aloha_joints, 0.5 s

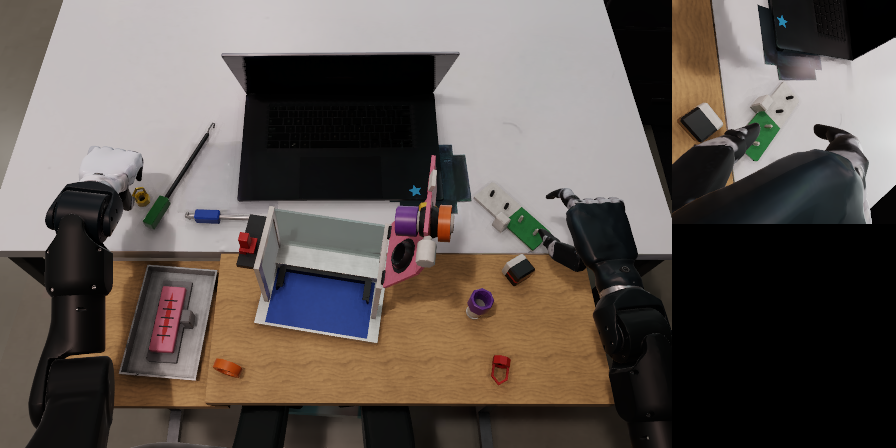R joints -31 -38 13 15 -45 -4 5, 568 -302 135, 57 41 -71, 79 -6 61, 46, tips 11 86 164, 11 152 178, -5 101 117, -19 108 113, -38 117 110. L joints -48 24 10 32 83 -10 -47, 596 367 68, 6 6 -100, 100 -3 6, 33, tips 10 102 158, 11 158 162, 26 112 111, 34 109 111, 57 108 108. Camera 133 -19 880, 47 4 -88, 9 -100 0
[-0.832, 0.422, 0.177, 0.557, 1.441, -0.176, -0.815, 0.51, 0.010, 0.102, 0.158, 0.011, 0.158, 0.162, 0.026, 0.112, 0.111, 0.034, 0.109, 0.111, 0.057, 0.108, 0.108, -0.537, -0.661, 0.220, 0.270, -0.787, -0.069, 0.080, 0.70, 0.011, 0.086, 0.164, 0.011, 0.152, 0.178, -0.005, 0.101, 0.117, -0.019, 0.108, 0.113, -0.038, 0.117, 0.110]

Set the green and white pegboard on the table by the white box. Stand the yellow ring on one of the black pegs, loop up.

[-0.944, 0.485, 0.253, 0.940, 1.273, -0.051, -0.682, 0.60, 0.010, 0.102, 0.158, 0.011, 0.158, 0.162, 0.026, 0.112, 0.111, 0.034, 0.109, 0.111, 0.057, 0.108, 0.108, -0.709, -0.685, 0.417, 0.417, -1.012, -0.160, 0.112, 0.66, 0.011, 0.086, 0.164, 0.011, 0.152, 0.178, -0.005, 0.101, 0.117, -0.019, 0.108, 0.113, -0.038, 0.117, 0.110]
